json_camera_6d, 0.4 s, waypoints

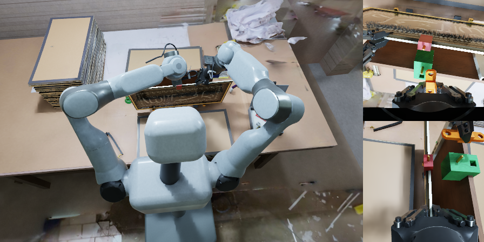R 73 -191 1124, -41 30 86, -10 -95 28, 10. L -44 -261 1063, -3 -18 98, -97 24 1, 20. Camera 1215, -1 -47 -88
{"right": {"position": [0.073, -0.191, 1.124], "rotation": [-0.904, -0.027, -0.426, -0.105, -0.953, 0.283], "gripper": 0.010}, "left": {"position": [-0.044, -0.261, 1.063], "rotation": [0.239, 0.954, 0.182, -0.971, 0.241, 0.012], "gripper": 0.020}}

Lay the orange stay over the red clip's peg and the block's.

{"right": {"position": [0.073, -0.191, 1.124], "rotation": [-0.904, -0.027, -0.426, -0.105, -0.953, 0.283], "gripper": 0.000}, "left": {"position": [-0.028, -0.246, 1.061], "rotation": [0.211, 0.958, 0.195, -0.977, 0.206, 0.045], "gripper": 0.000}}
